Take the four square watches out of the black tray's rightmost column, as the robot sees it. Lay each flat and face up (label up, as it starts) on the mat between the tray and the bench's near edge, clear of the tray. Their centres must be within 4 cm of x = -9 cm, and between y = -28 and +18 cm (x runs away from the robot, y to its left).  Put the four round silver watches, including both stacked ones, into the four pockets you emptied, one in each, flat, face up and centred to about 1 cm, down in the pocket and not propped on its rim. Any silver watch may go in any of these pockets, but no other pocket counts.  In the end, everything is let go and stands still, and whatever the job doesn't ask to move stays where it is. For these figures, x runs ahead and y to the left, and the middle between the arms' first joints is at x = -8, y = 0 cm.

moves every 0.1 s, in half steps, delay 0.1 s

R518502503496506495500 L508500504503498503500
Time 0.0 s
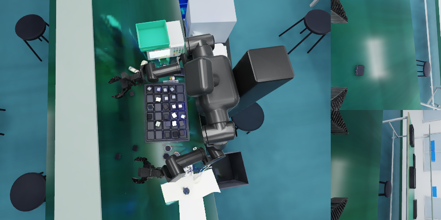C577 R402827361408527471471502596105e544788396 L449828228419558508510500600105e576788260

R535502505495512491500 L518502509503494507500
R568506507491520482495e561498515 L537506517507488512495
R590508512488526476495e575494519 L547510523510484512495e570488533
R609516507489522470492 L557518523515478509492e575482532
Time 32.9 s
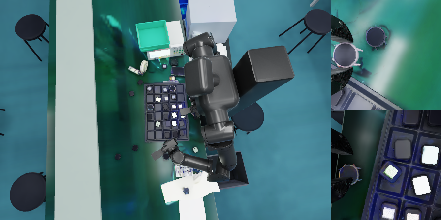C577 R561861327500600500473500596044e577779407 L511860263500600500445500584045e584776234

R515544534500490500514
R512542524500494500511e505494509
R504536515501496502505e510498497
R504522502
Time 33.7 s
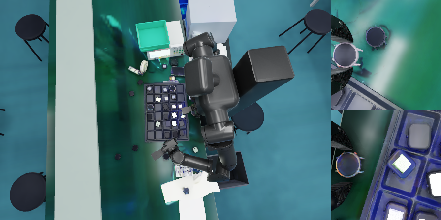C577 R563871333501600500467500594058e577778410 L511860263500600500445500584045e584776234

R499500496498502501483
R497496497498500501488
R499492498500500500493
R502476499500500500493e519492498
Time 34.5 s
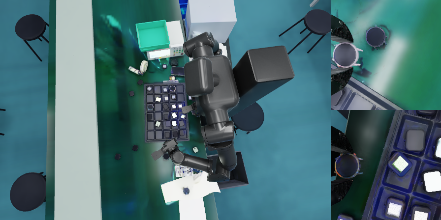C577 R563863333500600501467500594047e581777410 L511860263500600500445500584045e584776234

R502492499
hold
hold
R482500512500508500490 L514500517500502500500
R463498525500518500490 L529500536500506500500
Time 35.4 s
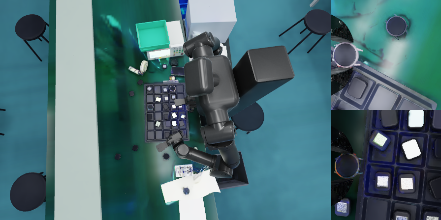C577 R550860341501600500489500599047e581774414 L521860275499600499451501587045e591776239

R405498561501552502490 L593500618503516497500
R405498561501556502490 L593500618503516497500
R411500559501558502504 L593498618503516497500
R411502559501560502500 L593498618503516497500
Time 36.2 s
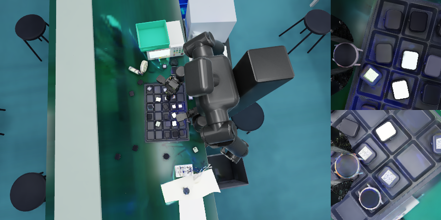C577 R514860364501600499566500575047e584776407 L554861319498600500471500596045e607775258

R422508550503564500500 L533556528
R424508546500566500490 L513546510
R424508543498566501490 L499530498498500501508
R427506544498562501504e451526481 L499516498
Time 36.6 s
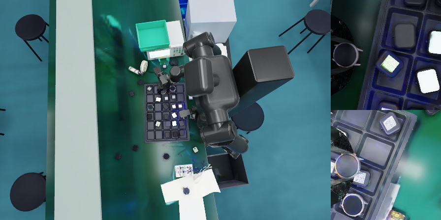C577 R499862374500600500593500536047e579780402 L560870325500600500474500597045e608776263

R442504534500548500500e450518505 L500504500500500500514
R455502527503532500490 L501500502500500500510
R478512505500516500490 L501496502500500500514
R492518499498506501504e482500522 L501492502500500500508
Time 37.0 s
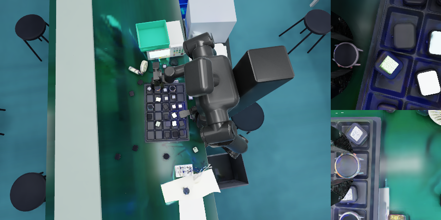C577 R489863380500600500600500507047e571784399 L560871325500600500474500597055e608776263

R500522500e482496538 L503478500500500500508
R500522503 L504464499
R500518497500498500507 L504458502502502499505
R499512498e481498528 L504458502
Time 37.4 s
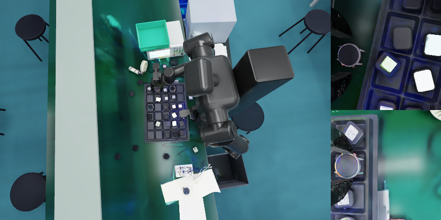C577 R489867381500600500600500505047e569784403 L559866325499600500474500596064e609775263

R499504498500500500514e479494538 L504476502
R498500501503498500507 L504494502
R497500497 L504500499
R496498498e493500508 L504500499
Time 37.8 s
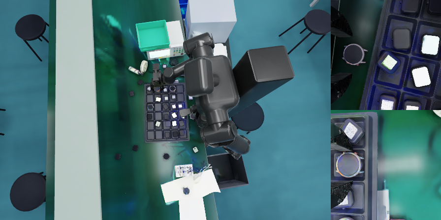C577 R489868380500600500600500505055e566783408 L559862325499600501474499597066e610774262

L504500499
L504502499
L503502500
hold
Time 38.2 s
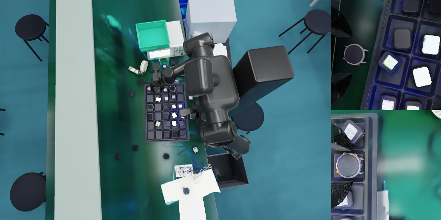C577 R489868381500600500600500505054e566783408 L560862325500600501474499597066e610774262

hold
hold
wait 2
R502480499500494500505
R504460499500488500505
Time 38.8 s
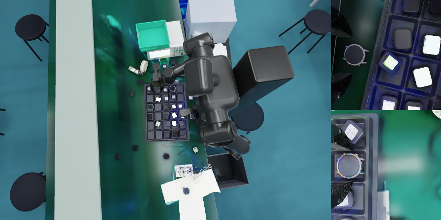C577 R488867380500600500600500506055e565782410 L560862325500600501474499597066e610774262

R516470500500462500505
R526486500500436500500e482460592
R535498505502424499500e469450605
R535500505503418500500
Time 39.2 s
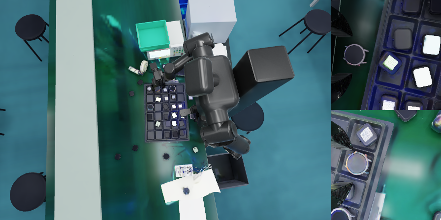C577 R491862379500600499593501537060e563777421 L560862325500600501474499597066e610774262

R535502502502418499500
R535502502502418499500
R529502505503418500500
R531502503503418500500
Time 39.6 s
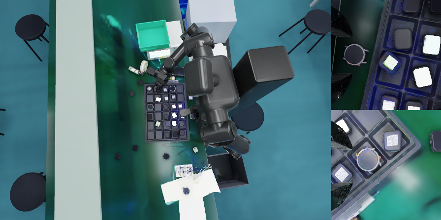C577 R498862379500600499555501583060e555768436 L560862325500600501474499597066e610774262

R527502504503424500500
R524502504502430499500
R515500503500450500500
R508500504501468502500
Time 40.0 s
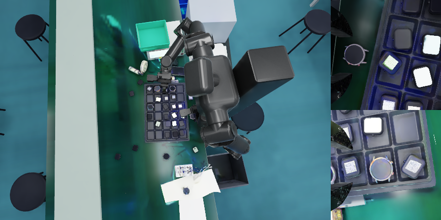C577 R504863379501600499506501600060e545762442 L560862325500600501474499597066e610774262

R505500503501484502500
hold
hold
hold
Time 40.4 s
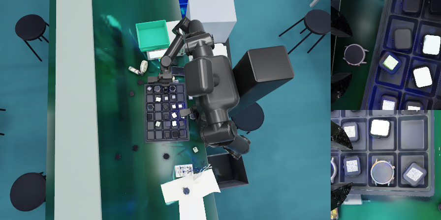C577 R505863379500600500496500600060e543761443 L560862325500600501474499597066e610774262

hold
R500512500500500500494
R500524500502500499494
R502526499500500497493
R500522497
R500518500
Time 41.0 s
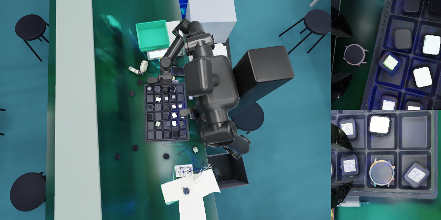C577 R505866379501600500495500600054e543763441 L560862325500600501474499597066e610774262

R502514499
R500508497
R500504497
R503504500
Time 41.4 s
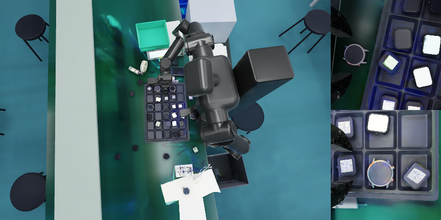C577 R505868379501600500495500600052e543764440 L560862325500600501474499597066e610774262

R503504500
R503504500
R503504500
R503504500
R503504500
R503502503 L493498475
R502500506 L487494452497500500500
R503502513500500500495 L475492415
R502504519500500500495 L471490397
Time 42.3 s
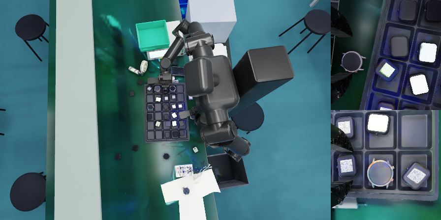C577 R505868379501600499495501600052e543764441 L559861319501600500475500597066e610773258

R500508513 L463490378e503474433
R500512503 L462490377e502472436
R499508496 L464488372
R500504497 L464488372
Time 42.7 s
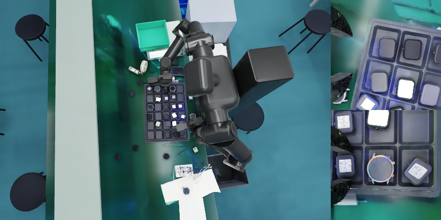C577 R505870381501600500495500600048e543763441 L553860297501600501475500597066e609769244

R499502498500500500489 L465488384
R500502500500500500489 L467490396
R502496499500500500492 L477492424
R502490499500500500494 L484494446
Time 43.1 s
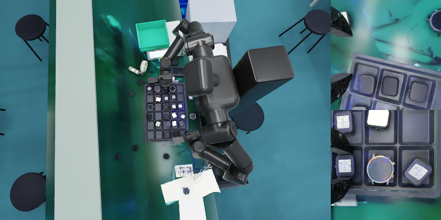C577 R505870381501600500495500600044e543763441 L547858276500600500474500597066e606762230

R500480500500500500494 L494498474
R497472503501502502494 L498500488
R497466503501502502504
R498464501
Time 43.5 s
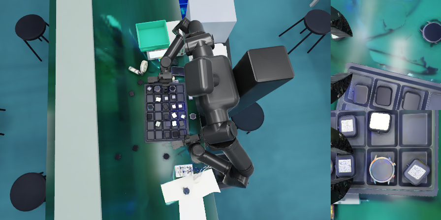C577 R505865381500600500495500600044e543761442 L546857271500600500474500597066e604760227

R497478503
R497492503
hold
hold
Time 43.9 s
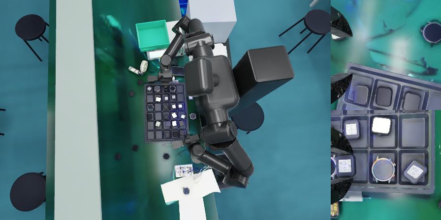C577 R505862381500600500495500600044e543760444 L546857271500600499474501597066e604760227

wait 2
R518500488500500500490
R535500474
R568500450
R587500440499502498490
R610498423
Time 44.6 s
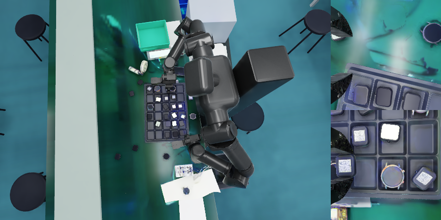C577 R512862376499600501496499600044e548762442 L546857271500600499474501597066e604760227

R619498419497504497490
R626498414496504495490
R627498415496502495490
R624498415497502497504
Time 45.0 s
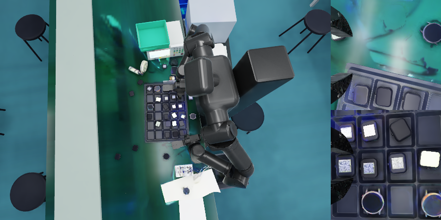C577 R534861361499600501499499600043e561767435 L546857271500600499474501597066e604760227

R623498416
R600524432496502495500
R576546451
R538552480e531510465
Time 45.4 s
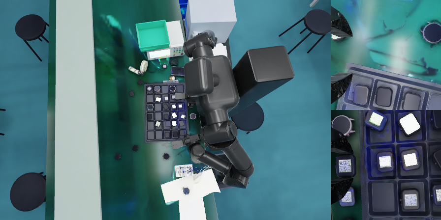C577 R554864347500600500500500600044e573771426 L546857271500600499474501597066e604760227

R518544491e520508474
R503528500502502499507
R500512500
R499502496500500500514
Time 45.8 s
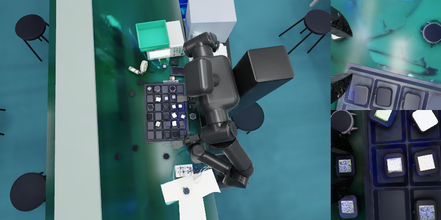C577 R558872345501600500501500600044e577773421 L546857271500600499474501597066e604760227

R497500497498500501510
R497500497498500501507
hold
hold
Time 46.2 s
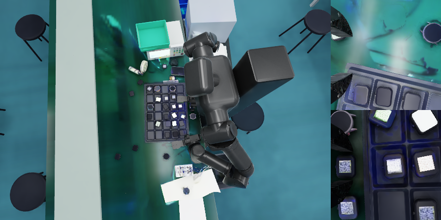C577 R557872345500600500501500600053e577773421 L546857271500600499474501597066e604760227

hold
R501470492500498500506
R503438482501498502506
R511448434500492500510
R521472393499486498507
R514490396497488500507e519530412
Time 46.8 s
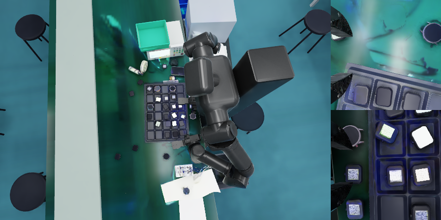C577 R558863337500600501497499600061e578774417 L546857271500600499474501597066e604760227

R511498427497492500500e518516434
R509502470
R502500493
hold
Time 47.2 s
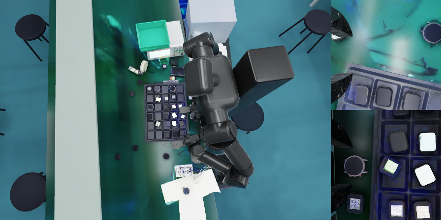C577 R560863325500600500492501600066e581778405 L546857271500600499474501597066e604760227

hold
R500518500
R499536498
R499540498501502502500
R497536500
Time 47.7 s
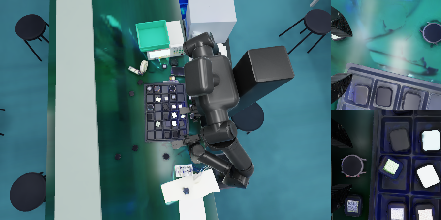C577 R560867325500600500492500600066e580779404 L546857271500600499474501597066e604760227

R500522500
R499512498
R497506497500500500488
R499502498500500500488
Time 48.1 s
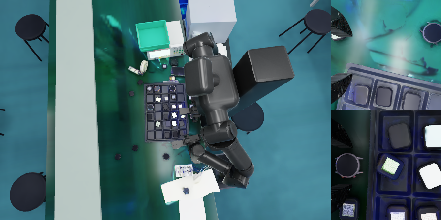C577 R560871325500600501492499600065e580780403 L546857271500600499474501597066e604760227

R499500498500500500475
R499500498500500500481
R499496498500500500487
R499492498500500500493
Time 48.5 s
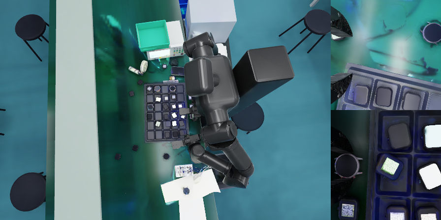C577 R560871325500600501492499600046e579780403 L546857271500600499474501597066e604760227

R499476498499502498494
R500462500499502498494
R500454500
R503450500500500500504
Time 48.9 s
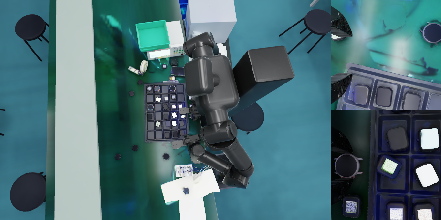C577 R560866325500600501493500600046e580779404 L546857271500600499474501597066e604760227

R503470500500498500490
R504490499499498498504e513494500
Re512494498
hold
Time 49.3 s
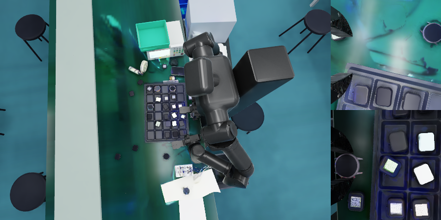C577 R560861325500600501492499600046e582778404 L546857271500600499474501597066e604760227

hold
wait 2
R486498514498508501500
R471496528498518501500
R448496557501530502500
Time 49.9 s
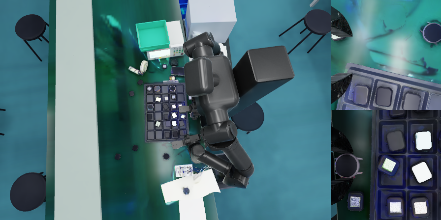C577 R558861326500600499496501600046e583777406 L546857271500600499474501597066e604760227

R434496571501536502500
R421496584503544500500
R420496585502548499500e522478521
R420498583501552502500e526478510
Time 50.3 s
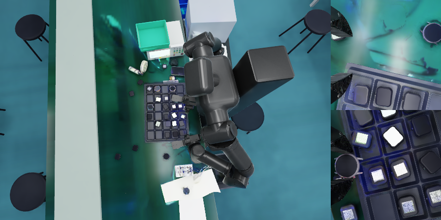C577 R545860340500600499524500597046e584774412 L546857271500600499474501597066e604760227

R425502582503554500500
R429502578502556499500
R426504578501558502500
R431506574501562502500
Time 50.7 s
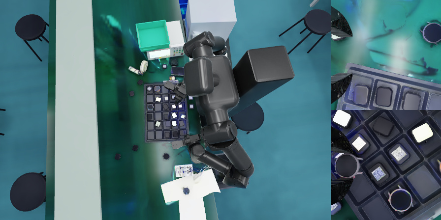C577 R529860355500600500559500580046e588771412 L546857271500600499474501597066e604760227

R434508571502564499500
R437510569502564499500
R434510568503564500500e481518487
R436508564500564500500e471522495
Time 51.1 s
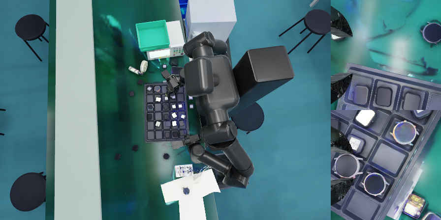C577 R516861368500600500589500546046e589773407 L546857271500600499474501597066e604760227

R438508563501558502500
R452506549501544502500
R465506533500534500500e470516504
R482512519500518497500e469508525
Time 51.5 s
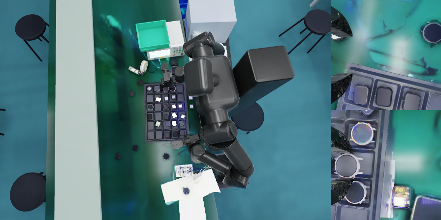C577 R506862379499600500600501509046e585777404 L546857271500600499474501597066e604760227

R493518508
R502522499
R500522500e481500528
R500518500500500500508e476498534
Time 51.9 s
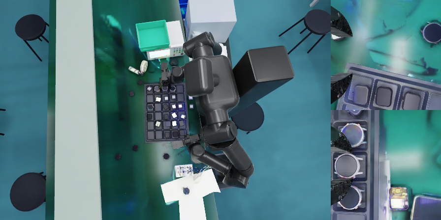C577 R504866381500600500600500504046e581778407 L546857271500600499474501597066e604760227

R500512503
R502506499500498500514
R500502500500500500508
R500500500500500500505e489498519
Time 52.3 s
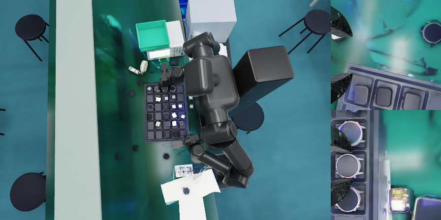C577 R504868381500600500600500505051e578778411 L546857271500600499474501597066e604760227

Re489498519
hold
hold
hold
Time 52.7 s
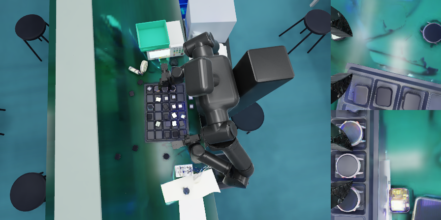C577 R504868381500600500600500505054e577777412 L546857271500600499474501597066e604760227

hold
hold
hold
hold
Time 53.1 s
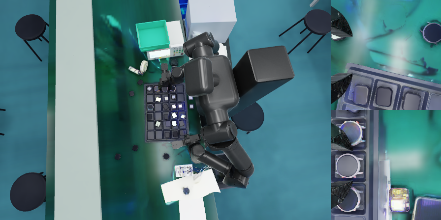C577 R504868381500600500600500505054e577777413 L546857271500600499474501597066e604760227

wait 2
R496478501500492500506
R490458500500486500506
R473468501500460500506
R456486502500436500500
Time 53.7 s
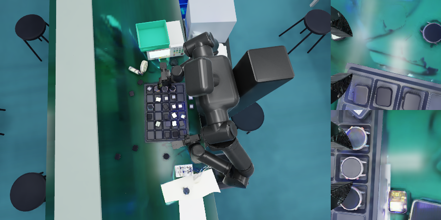C577 R502863380500600500599500514059e574776417 L546857271500600499474501597066e604760227

R441496509501424502500
R436500510503420503500e391472578
R435500512503420503500e385468565
R436500510504420502500
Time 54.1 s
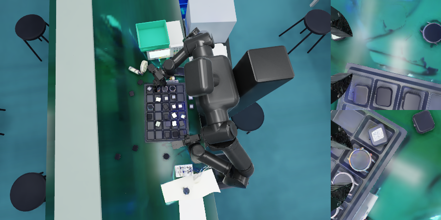C577 R492862380500600499577501564061e557772431 L546857271500600499474501597066e604760227

R435500509503420500500
R434500507501420502500
R434498510503426503500
R441498509501432502500
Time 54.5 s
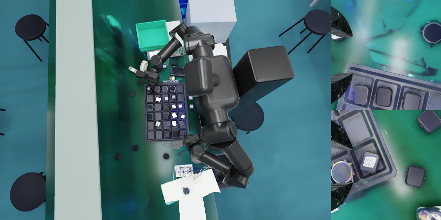C577 R481863381500600499529501596061e536767436 L546857271500600499474501597066e604760227

R454498507501450502500
R464498509501468502500
R484502503500484500500
R493502501
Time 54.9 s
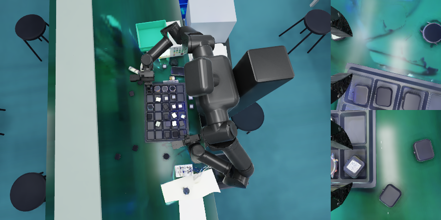C577 R473862382500600499497501600061e524765434 L546857271500600499474501597066e604760227

hold
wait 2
R502512499503500500495
R502524496503500500495
R503526495500500500495
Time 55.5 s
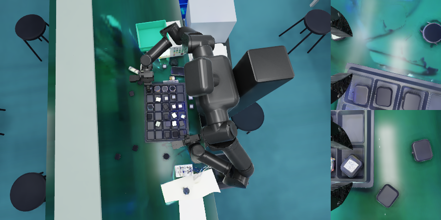C577 R473864382500600500495500600059e523766433 L546857271500600499474501597066e604760227

R502522499
R501518502
R502514499
R499508498
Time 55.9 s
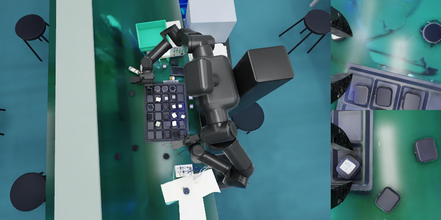C577 R473868381500600500495500600055e523767431 L546857271500600499474501597066e604760227

hold
R503504500
R504504502
R504504502
R503504500
R503504500
R504504502
R503502497
R504500492
R504502486502500499494
